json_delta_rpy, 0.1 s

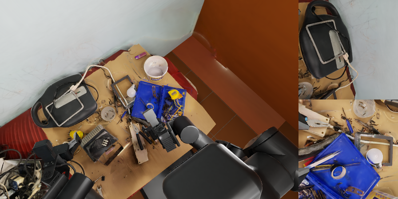R 323 -26 145, 52 2 -85, 2 -100 -2, 64. L 469 328 280, 80 -21 -56, -27 -96 -2, 107. Camera 204 56 1033, 25 -17 -95, -55 -84 0

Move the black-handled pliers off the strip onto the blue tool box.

{"right": {"position": {"x": -1.4, "y": 16.5, "z": -7.0}, "rotation": {"roll": -0.5, "pitch": 1.2, "yaw": -1.0}}}
